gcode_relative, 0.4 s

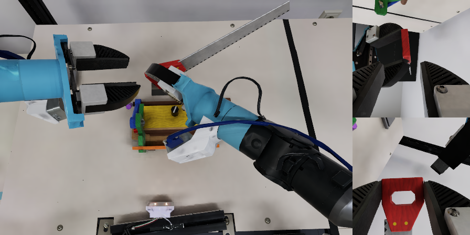R 325 -12 213, 66 68 -32, 4 40 92, 54. L 318 44 250, 25 -89 -39, 95 30 -9, 47. Camera 105 -31 619, 34 -1 -94, -3 -100 0

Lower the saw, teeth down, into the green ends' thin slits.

T1 G91 G1 X-0.1 Y0.2 Z0.6 A-0.1 B0.0 C0.1 S37.1
T2 G91 G1 X0.0 Y0.0 Z0.0 A0.0 B0.0 C0.0 S47.1
